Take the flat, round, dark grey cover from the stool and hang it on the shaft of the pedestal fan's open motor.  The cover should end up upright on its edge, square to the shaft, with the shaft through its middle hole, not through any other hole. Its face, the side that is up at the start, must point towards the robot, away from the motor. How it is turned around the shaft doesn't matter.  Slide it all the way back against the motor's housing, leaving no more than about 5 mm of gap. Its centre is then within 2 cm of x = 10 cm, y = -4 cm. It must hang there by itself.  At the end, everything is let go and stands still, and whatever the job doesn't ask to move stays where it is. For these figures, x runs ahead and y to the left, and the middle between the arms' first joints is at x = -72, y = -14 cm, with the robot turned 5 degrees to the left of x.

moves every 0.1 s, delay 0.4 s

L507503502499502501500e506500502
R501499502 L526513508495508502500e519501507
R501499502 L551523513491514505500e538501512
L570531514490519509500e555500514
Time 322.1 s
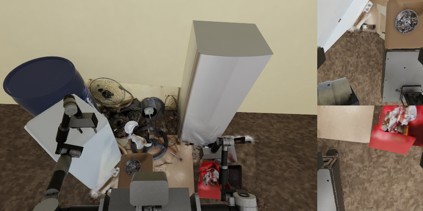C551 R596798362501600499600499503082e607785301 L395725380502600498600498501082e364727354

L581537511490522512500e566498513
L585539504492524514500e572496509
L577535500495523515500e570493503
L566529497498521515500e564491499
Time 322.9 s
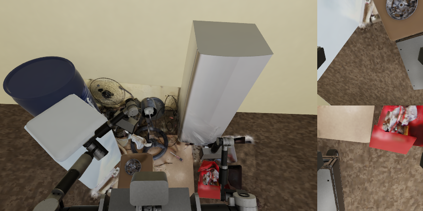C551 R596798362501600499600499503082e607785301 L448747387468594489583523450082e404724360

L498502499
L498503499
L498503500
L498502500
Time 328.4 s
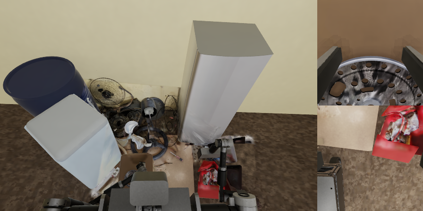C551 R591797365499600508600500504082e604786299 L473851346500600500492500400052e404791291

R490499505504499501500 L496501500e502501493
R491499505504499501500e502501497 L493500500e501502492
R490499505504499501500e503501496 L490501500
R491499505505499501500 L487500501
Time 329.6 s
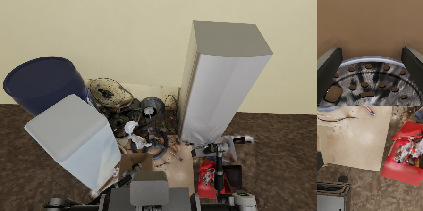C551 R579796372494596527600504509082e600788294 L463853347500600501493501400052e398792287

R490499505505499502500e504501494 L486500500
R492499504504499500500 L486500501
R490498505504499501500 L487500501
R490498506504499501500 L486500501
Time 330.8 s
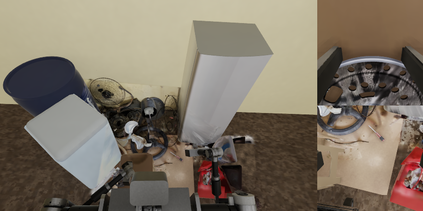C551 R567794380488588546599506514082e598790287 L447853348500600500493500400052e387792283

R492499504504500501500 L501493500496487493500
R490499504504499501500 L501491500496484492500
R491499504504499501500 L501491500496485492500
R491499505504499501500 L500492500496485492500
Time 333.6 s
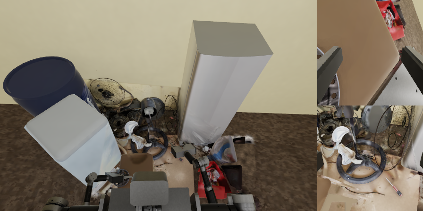C551 R539788396474556579596507526082e595793272 L447838348583551523556428460052e397790243

R490499505505499502500 L486501496498497495500
R490500505505499501500 L486501497498496495500
R490500505504499501500 L487501497498496494500
R494500503 L491501497498498497500
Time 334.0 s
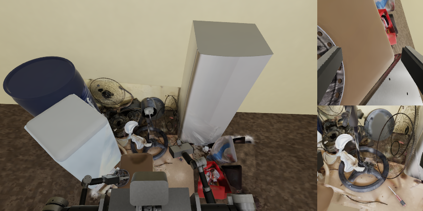C551 R535787399472550582596507528082e594793270 L442838347586544527551421465052e393789240

R494499503502500501500 L491502498499498497500
R491498505504499501500 L488501497498497495500
R489499505505499501500 L486501496498496495500
R490499505505499501500 L486501496498496495500
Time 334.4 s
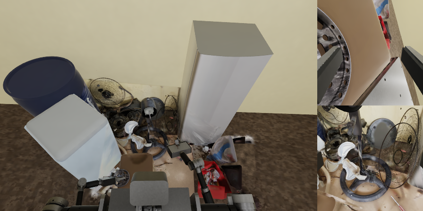C551 R531787401471545584595507529082e593793268 L436838345587539530547417470052e392789238

R494501502 L491501498498498497500
R494500503502500500500e494500497 L491501498499498497500
R491498505504499501500e492500497 L488501497498497495500
R489498505505499502500 L486501497498497494500
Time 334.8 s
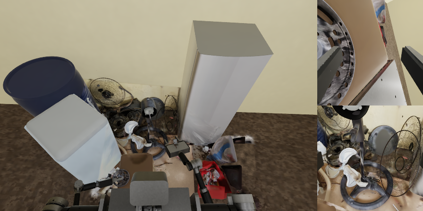C551 R527786403469538587595506531082e591793268 L431838344589532533542413474052e390788238

R490500506504499501500 L487501497498497494500
R494500503 L491501498499497497500
R494500503503500500500 L491501498499497497500
R491498505505499501500 L488501497498497495500
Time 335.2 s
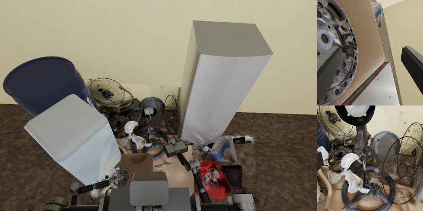C551 R524785405468533589594506532082e590793267 L427839342590527535536409478052e389788237

R489498505504499502500 L487501496498497495500
R490500505504499501500 L487501497498497495500
R493499503 L491501498499498497500
R494499504503500500500 L491503498498497496500
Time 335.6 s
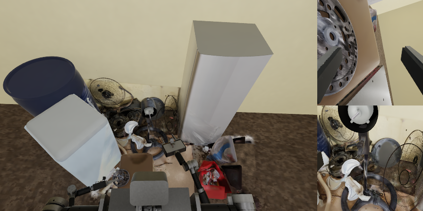C551 R520785407466528590594505534082e589793267 L423839341589522539531407482052e388788237

R492498506505499501500 L489504497497496494500
R490498505504499502500 L487505497497496493500
R490499505504499501500 L488504497498497493500
R494500503 L493503499499498497500
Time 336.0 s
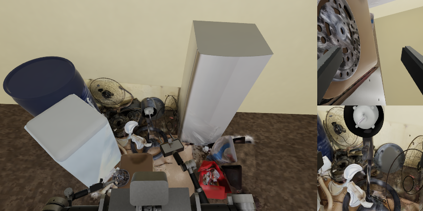C551 R517784409465522591594504535082e588793267 L418839340589516542524404485052e386788237

R495499503502500501500 L496505500498498497500
R493498504503500501500 L497508499498498496500
R493499504503499501500 L497509499498498496500
R493499504503499501500 L497508500498498496500
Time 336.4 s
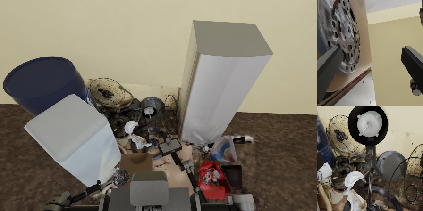C551 R513784411463517592593504537082e586793268 L414842338588511546517402490052e385788238

R494499503503500500500 L497508500498498496500
R495499503502500500500 L497507500498498497500
R496500502 L498504500499499498500
R497500502502499501500 L499504500499499498500
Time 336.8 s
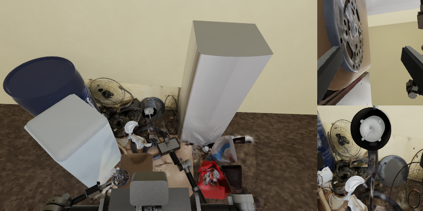C551 R511783413463512592593503537082e585793269 L413845338587507548511401493052e385788240

R496499502 L499505501499499498500
R496500502501500500500 L500505500499499498500
R497499502502500500500 L500504500
R497499501 L499504500499499498500
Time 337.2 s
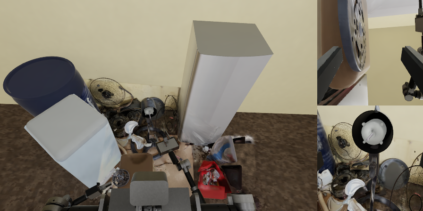C551 R508782414462508592592503538082e583793270 L412847338587504550507400496052e384789242

R497500501501500500500 L499503500
R497499502 L500503501
R498500502501500500500 L500503501499499499500
R498499501 L499502500
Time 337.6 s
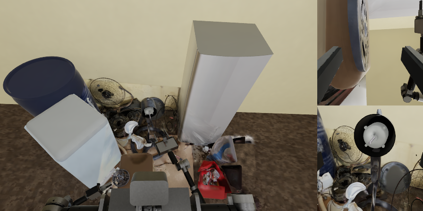C551 R507783414462507592592502538082e583793270 L412849338586502551504400497052e384789243

R499500501501499501500 L499502500
R498500501 L500502500500500499500
R498500501 L500502500500500498500
R498499501 L500502501
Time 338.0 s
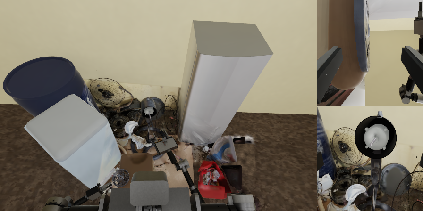C551 R506783415462505592592502538082e582793271 L412851338586502552503400498052e384789244

R499500501501500500500 L499502501499499499500
R499499501 L499502500
R498499501 L500503500
R498500501501500500500 L500503500499500499500
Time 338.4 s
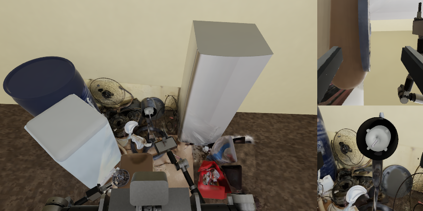C551 R505782415461504592592502539082e582793271 L412852338585500552501400499052e383790245

R498500501 L500502500
hold
hold
hold
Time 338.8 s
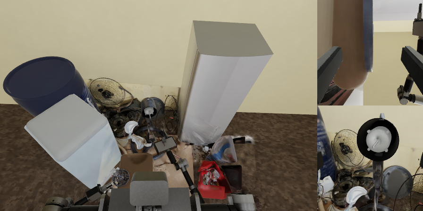C551 R505782416461503592592502539082e582793272 L412853338585500553500400500052e383790246

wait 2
L505501504500499499489
L509501507500499499489
L512500508
L512500508500500500488
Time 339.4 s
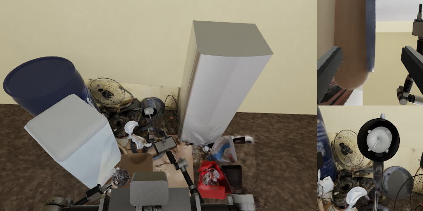C551 R504782416461503592592502539082e581793272 L412853338585500553500400500051e383790247

L512500507500500500488
L512500508
L507499505
L503499502500500500491
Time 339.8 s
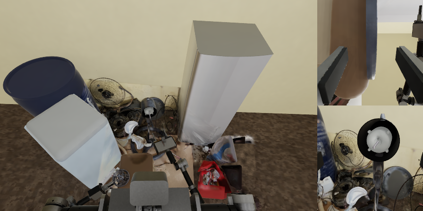C551 R504782416461503592592502539082e581793272 L416853341585499553499400500034e385790248

L504500502500500500491
L503500501500500500475
L501500500500500500477
L500500500500500500495
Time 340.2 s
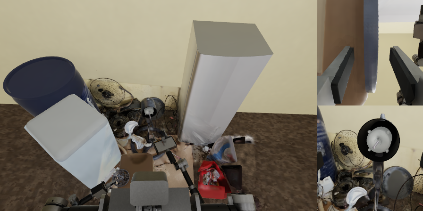C551 R504782416461503592592502539082e581793272 L419853343585499553499400500025e387791249

L500500500500500500495
L500500500500500500495
L500492500
L500484500
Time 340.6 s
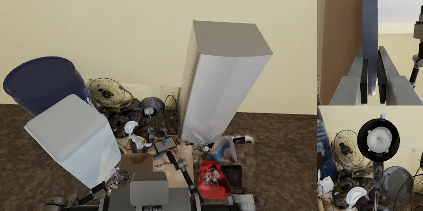C551 R504782416461503592592502539082e581793272 L419853343585499553499400500006e388791248

L510481512504500506495
L519480524508499511495
L522477528509499512495
L522478528509499513495
L522477527509500513495
L522477527509501512495
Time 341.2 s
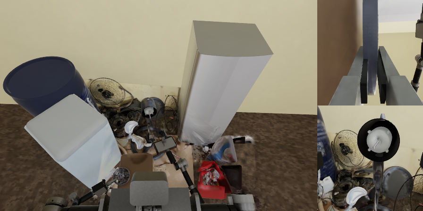C551 R504782416461503592592502539082e581793272 L423845349584504554508401494006e393790245

L521477528510502512495e498501502
L521479527510503513495e492502503
L520479526510504513495
L519478528509504513495
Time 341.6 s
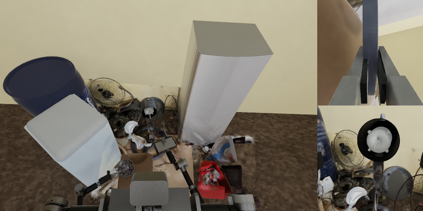C551 R504782416461503592592502539082e581793272 L432836361582513555528406481006e400790244

L518478529509504513495
L518478528510504513495e488504518
L518478529509504514495e486504519
L519479528508504514495
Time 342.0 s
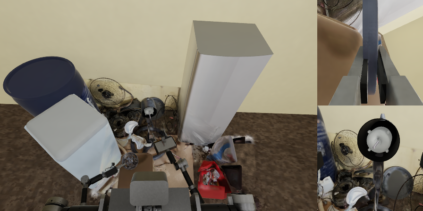C551 R504782416461503592592502539082e581793272 L440828373581523554545417466006e399791248

L518478529508503514495
L518477530508502515495
L517478530507501516495e499502529
L518477530506502516495e496501533
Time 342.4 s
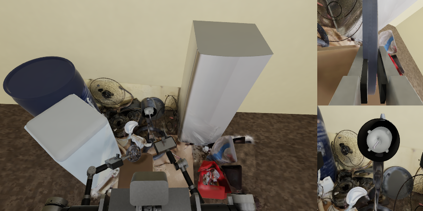C551 R504782416461503592592502539082e581793272 L448819386578532553559434453006e397792257

L519478529506504517495
L518477531505504516495
L520476530504505514495e495494550
L520476530503507514495e488490556
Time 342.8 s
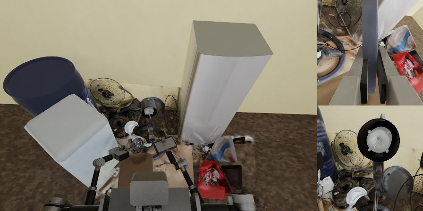C551 R504782416461503592592502539082e581793272 L454810399570546555572455446006e399793270

L519478529502509514495
L518476530501510513495
L518475530501511512495e491473565
L517476531501512511495e489468563
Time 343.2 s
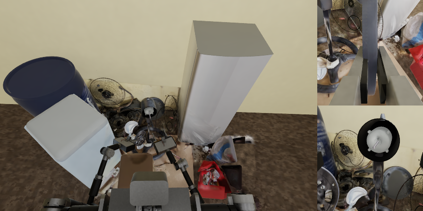C551 R504782416461503592592502539082e581793272 L463801411562558553575475439006e399790290

L511483523501510507495
L507488515501506504495
L506492512501505504495
L506494511501505503495
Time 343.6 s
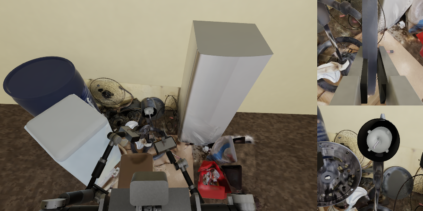C551 R504782416461503592592502539082e581793272 L471792423558569543567489426006e397781314

L505493511500505503495
L504494508500504502495e493487516
L504496508501504502495e492488515
L504496511502506503495
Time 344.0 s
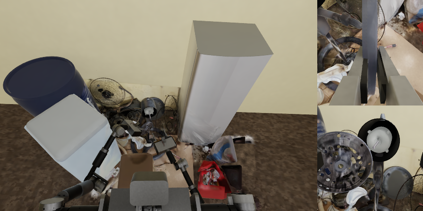C551 R504782416461503592592502539082e581793272 L473788429558572539560494421006e395773327

L505496513501506503495
L505496512501506503495
L505496510501505502495
L504497510501505501495
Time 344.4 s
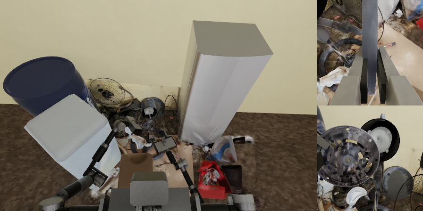C551 R504782416461503592592502539082e581793272 L476787433558574535554497416006e395767333

L504498511502506501495
L504500510502505502495
L504499509501504502495e497486512
L503499508501504501495e496486511
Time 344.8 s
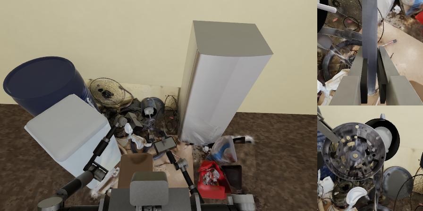C551 R504782416461503592592502539082e581793272 L478786437559575530546500411006e395761340

L502500507501504501495
L502499506501503501495
L501499505501502501495
L502500505501503501495
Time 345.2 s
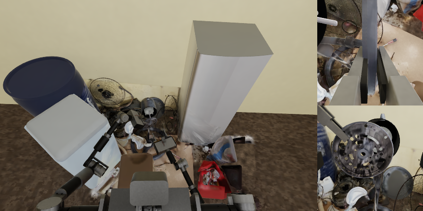C551 R504782416461503592592502539082e581793272 L480785441560575528540502408006e396756344

L502500505501503501495
L502499504501502500495
L502500504501502500495
L501500504e496491506
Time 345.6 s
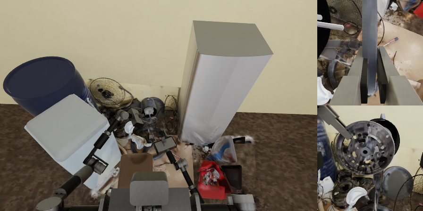C551 R504782416461503592592502539082e581793272 L480786443559576526536504407006e396752347

L501500503500502500495e496491506
L500500503
L501500503500501501495
L500500502501502501495
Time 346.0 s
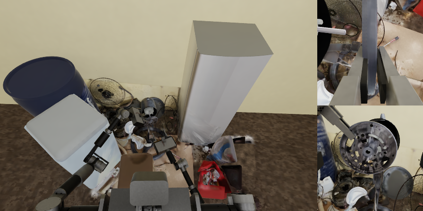C551 R504782416461503592592502539082e581793272 L482786445560576525533505406006e397750348

L501499502
L501500502
L501500502500501500495
L501500502e497493505
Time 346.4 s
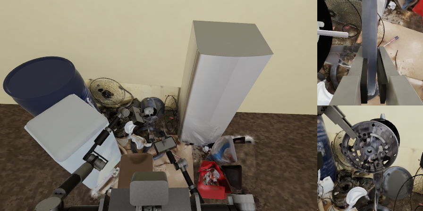C551 R504782416461503592592502539082e581793272 L482785446560576524530506405006e396747350

L501500503501502500495e496493505
L500501502
L500500502
L501500502500501501495
